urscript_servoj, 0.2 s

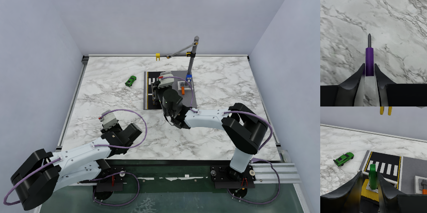R joints 53 105 58 47 38 -1, 391 42 197, 97 26 0, 26 -97 1, 20. L joints -49 60 20 -30 -67 -71, 215 280 68, 77 53 -36, 58 -82 2, 13. Camera -108 40 840, 49 -1 -87, -1 -100 0
servoj([0.9263, 1.8409, 1.0192, 0.8229, 0.6578, -0.0171]) # right
rq_move(194) # right
servoj([-0.8497, 1.0464, 0.3458, -0.5208, -1.1729, -1.2348]) # left
rq_move(218) # left

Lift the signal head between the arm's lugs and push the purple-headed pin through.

servoj([0.9124, 1.8395, 0.9733, 0.8540, 0.6066, -0.0212]) # right
rq_move(192) # right
rq_move(255) # left
